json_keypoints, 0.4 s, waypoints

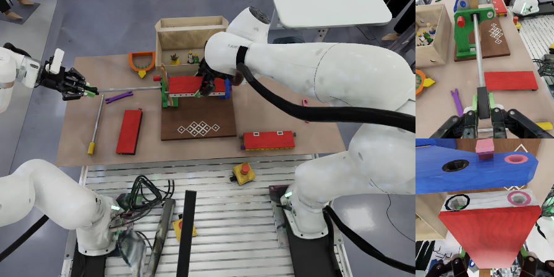R 371 -11 203, 1 52 -85, -100 1 -1, 73. L 397 387 176, -2 -77 -64, -100 2 0, 17. Camera -193 -21 939, 43 -2 -90, -7 -100 -1
{"right": {"points": [368.9, -74.3, 305.0, 417.2, -11.8, 203.3, 324.0, -10.9, 202.3]}, "left": {"points": [398.8, 478.6, 253.1, 378.1, 386.9, 176.3, 415.0, 386.1, 176.2]}}

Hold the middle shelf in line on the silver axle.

{"right": {"points": [369.4, -78.8, 294.9, 397.4, -16.2, 192.9, 344.7, -15.7, 192.4]}, "left": {"points": [398.7, 478.8, 253.0, 386.6, 386.9, 176.1, 406.8, 386.5, 176.1]}}
